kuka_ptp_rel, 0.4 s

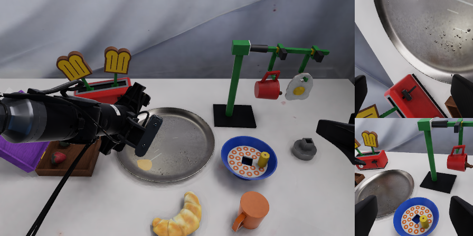R joints -25 54 -24 82 57 -92, 268 -253 242, 82 47 -33, 41 -88 -24, 75. L joints -33 105 -59 81 11 20, 430 97 109, 72 -19 -67, -51 51 -70, 88. Camera 17 -5 497, 73 0 -68, -1 -100 -1

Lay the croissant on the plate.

R: GRIP(76.1)
L: PTP_REL {A1 -0.70, A2 -8.73, A3 13.54, A4 -2.40, A5 -13.88, A6 -27.39}
L: GRIP(88.2)
